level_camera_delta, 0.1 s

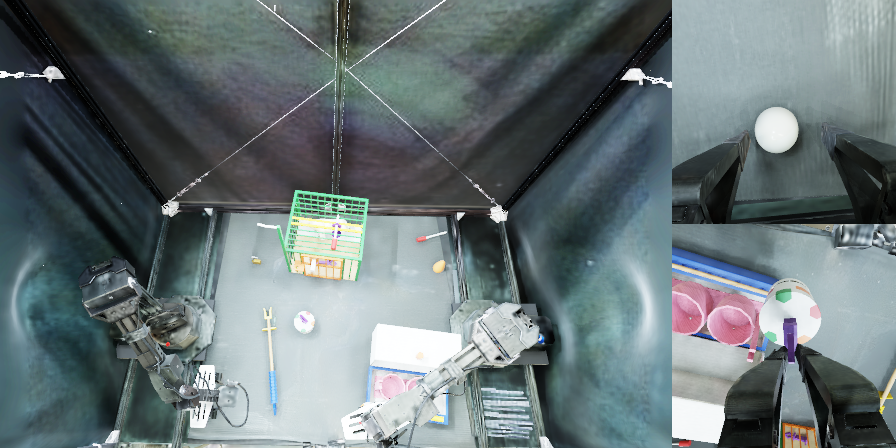R 106 1026 -15, 1 100 1, -98 1 -22, 4. L -311 1208 31, 28 96 -1, -2 -1 -100, 58. Camera 1234, 2 90 44, 100 -2 0

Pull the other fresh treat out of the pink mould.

R479509534499491501496 L499508507502499501501
